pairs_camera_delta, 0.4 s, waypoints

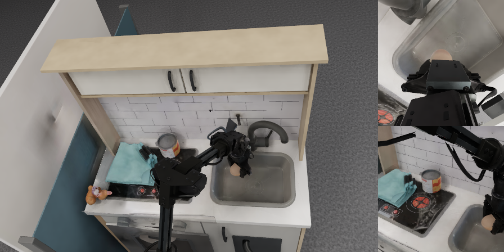R 146 126 1016, 18 60 78, 61 55 -57, 31. Camera 984, -17 -60 -78

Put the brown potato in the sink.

position x=+13 y=+24 z=+30 rotation rx=-1.4 ry=-3.6 rz=-5.1 grip=-21
